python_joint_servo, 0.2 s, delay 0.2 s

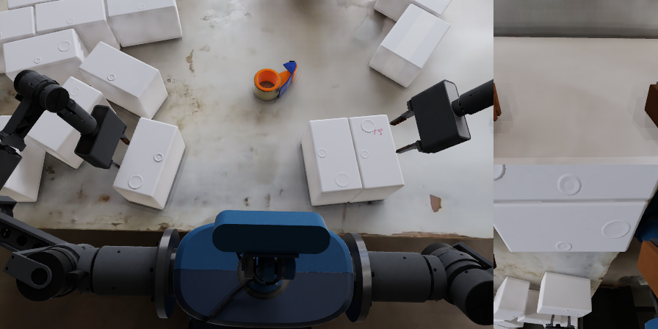R joints 29 28 -92 -49 -100 -55, 334 -339 278, -4 47 -88, -100 -8 0, 68. L joints -12 23 -96 74 -97 72, 323 380 136, -4 -18 -98, 97 -23 0, 68. Camera -36 35 1100, 33 0 -94, 2 -100 1
right.servo_j([0.509, 0.482, -1.599, -0.862, -1.745, -0.952])
right.gripper.move(0.068)
left.servo_j([-0.204, 0.399, -1.675, 1.288, -1.697, 1.265])
left.gripper.move(0.068)

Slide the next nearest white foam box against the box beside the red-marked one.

right.servo_j([0.521, 0.475, -1.595, -0.861, -1.758, -0.952])
left.servo_j([-0.209, 0.390, -1.764, 1.273, -1.653, 1.089])
